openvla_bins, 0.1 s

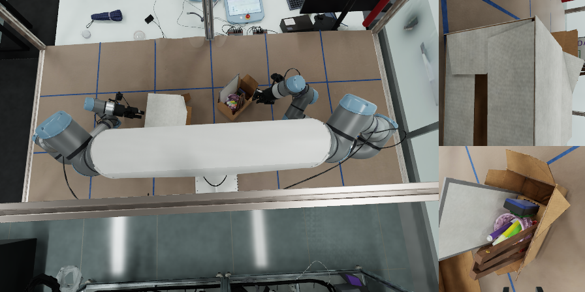R 206 -259 1445, -50 9 86, 81 41 42, 31. L -474 -191 1591, 89 16 44, 46 -17 -87, 87. Camera 1645, -1 -22 -98

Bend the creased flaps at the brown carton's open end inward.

135 126 154 132 116 122 88 128 128 128 128 128 128 254
